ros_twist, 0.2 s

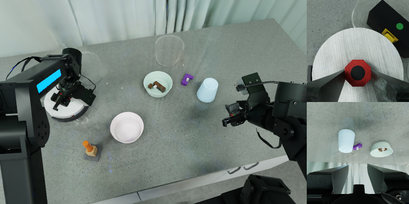R 247 -297 213, 71 6 -70, -9 100 -1, 36. L 513 230 73, 25 39 -89, 85 -52 0, 40. Camera 28 15 713, 50 -15 -85, -26 -96 1

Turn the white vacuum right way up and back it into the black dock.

right_twist: {linear: {x: 0.000, y: 0.000, z: 0.000}, angular: {x: 0.00, y: 0.00, z: 0.00}}
right_gripper: {position: 0.036}
left_twist: {linear: {x: 0.031, y: 0.014, z: -0.009}, angular: {x: -0.03, y: 0.02, z: 0.01}}
left_gripper: {position: 0.000}
